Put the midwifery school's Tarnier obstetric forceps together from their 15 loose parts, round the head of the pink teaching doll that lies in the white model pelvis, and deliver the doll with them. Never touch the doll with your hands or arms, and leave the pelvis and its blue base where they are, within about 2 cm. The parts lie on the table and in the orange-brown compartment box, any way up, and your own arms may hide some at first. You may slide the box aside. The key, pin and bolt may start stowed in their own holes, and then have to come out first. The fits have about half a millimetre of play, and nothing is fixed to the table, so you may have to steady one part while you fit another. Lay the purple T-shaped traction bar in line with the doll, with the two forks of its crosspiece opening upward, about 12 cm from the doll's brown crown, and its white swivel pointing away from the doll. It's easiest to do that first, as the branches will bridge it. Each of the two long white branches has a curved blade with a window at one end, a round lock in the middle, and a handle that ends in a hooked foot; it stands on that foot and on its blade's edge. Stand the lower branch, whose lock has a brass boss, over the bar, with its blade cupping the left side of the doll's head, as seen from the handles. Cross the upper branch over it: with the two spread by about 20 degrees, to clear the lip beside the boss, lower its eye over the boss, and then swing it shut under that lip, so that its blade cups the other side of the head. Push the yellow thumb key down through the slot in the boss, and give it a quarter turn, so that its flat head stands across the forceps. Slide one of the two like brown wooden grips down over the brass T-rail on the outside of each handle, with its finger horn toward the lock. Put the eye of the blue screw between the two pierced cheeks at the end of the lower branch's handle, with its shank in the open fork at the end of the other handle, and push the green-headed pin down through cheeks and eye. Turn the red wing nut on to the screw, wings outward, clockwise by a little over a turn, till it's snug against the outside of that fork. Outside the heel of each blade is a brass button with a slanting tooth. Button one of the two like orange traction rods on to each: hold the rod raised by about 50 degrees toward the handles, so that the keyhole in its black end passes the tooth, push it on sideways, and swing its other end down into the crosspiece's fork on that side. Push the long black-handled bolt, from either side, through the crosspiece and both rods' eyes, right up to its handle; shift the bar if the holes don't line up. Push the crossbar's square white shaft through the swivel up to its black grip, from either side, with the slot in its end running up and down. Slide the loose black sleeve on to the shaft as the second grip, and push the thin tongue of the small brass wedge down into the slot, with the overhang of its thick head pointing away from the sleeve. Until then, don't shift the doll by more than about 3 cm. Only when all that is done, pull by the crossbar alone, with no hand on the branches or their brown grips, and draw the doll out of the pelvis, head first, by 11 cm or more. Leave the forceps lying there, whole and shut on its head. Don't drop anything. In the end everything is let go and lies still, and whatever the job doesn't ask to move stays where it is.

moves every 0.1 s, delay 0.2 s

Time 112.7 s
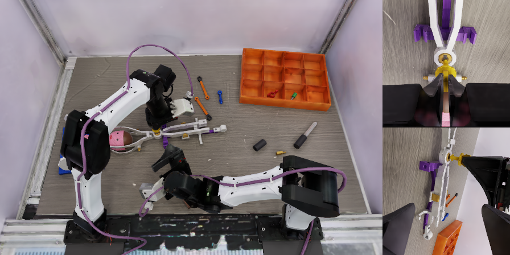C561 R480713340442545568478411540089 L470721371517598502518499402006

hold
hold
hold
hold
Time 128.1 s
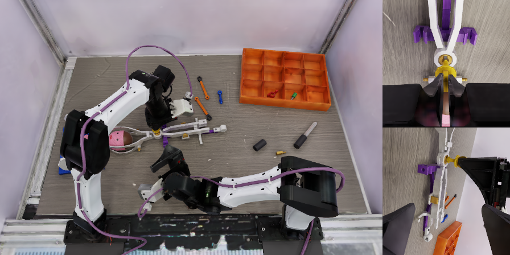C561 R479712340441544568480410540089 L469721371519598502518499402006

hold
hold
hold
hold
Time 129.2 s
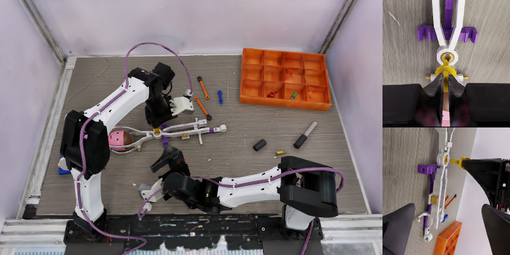C561 R479712340441544568480410540089 L470718372519598503518499402006

L499503497
L500506498
L499506498
L500506498
L500506498
L500506498
L500506498
L500505498
L500504498
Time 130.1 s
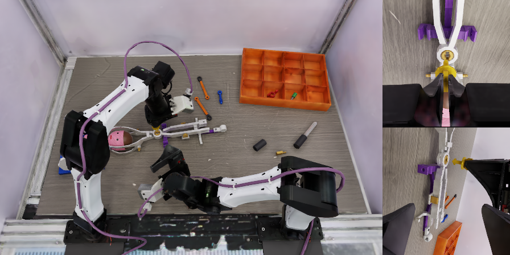C561 R479712340441544568480410540089 L470718372519598503518499402006

hold
hold
L501498500
L500497500
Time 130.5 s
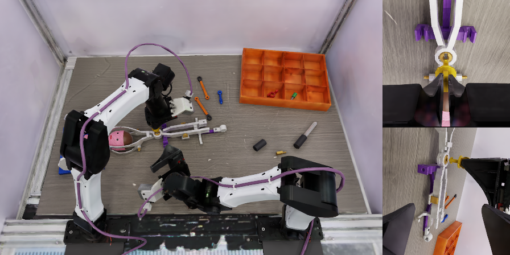C561 R479712340441544568480410540089 L469720371519598502518499402006

L500498499
L500498499
L500498499
L500497499
L500497500
L500497499
L500497500
L500498500
hold
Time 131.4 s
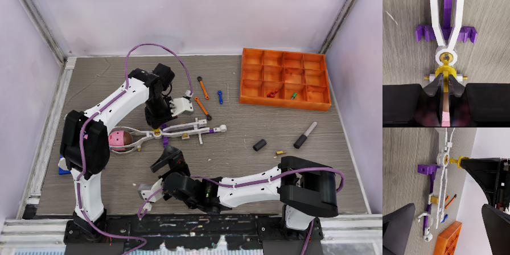C561 R479712340441544568480410540089 L470720371519598503518499402006

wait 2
L500502499
L500504499
L500505499
L501507499
L501505501
L501504502
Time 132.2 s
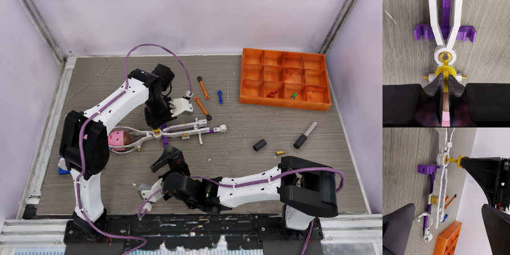C561 R479712340441544568480410540089 L469720371518598502518499402006

L501502502
L501502502
L501502501
L501501502
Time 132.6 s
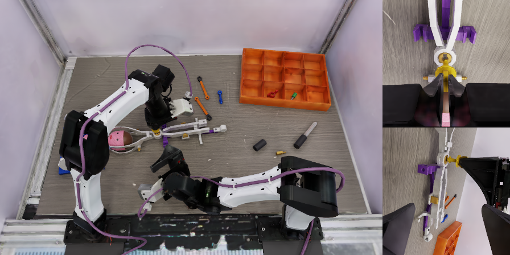C561 R479712340441544568480410540089 L469721371519598502518499402006

hold
hold
hold
hold
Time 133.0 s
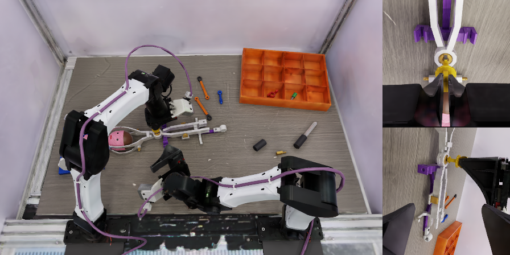C561 R479712340441544568480410540089 L469721371519598503518499402006

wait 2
L500502500
L501503500
L501503500
L500503500
L500503500
L499503499
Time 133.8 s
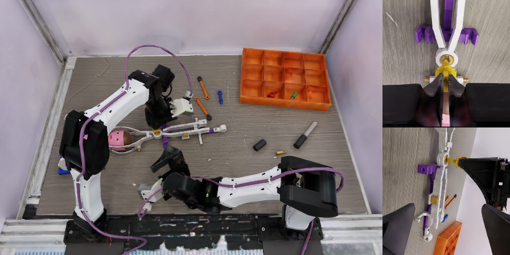C561 R479712340441544568480410540089 L470721372519598503518500402006

L500502499
L499502499
hold
hold
L500502499
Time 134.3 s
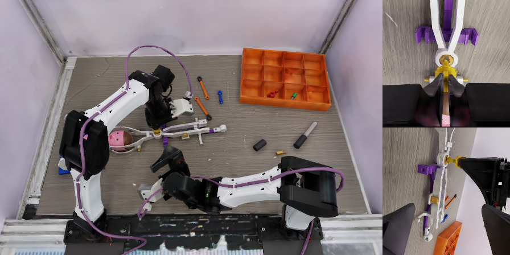C561 R479712340441544568480410540089 L469722371519598503518500402006

L500503499
L500504499
L500503500
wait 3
L501502501
L501504501
L501505500
L500506500
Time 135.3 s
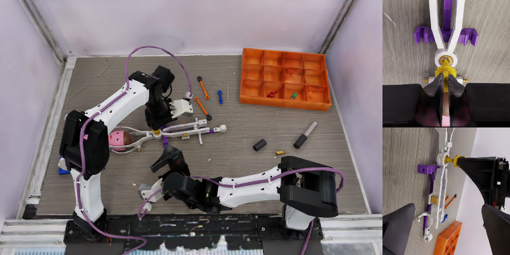C561 R479712340441544568480410540089 L470722371519598503518500402006

L500506500
L500506500
L500505500
L500504500
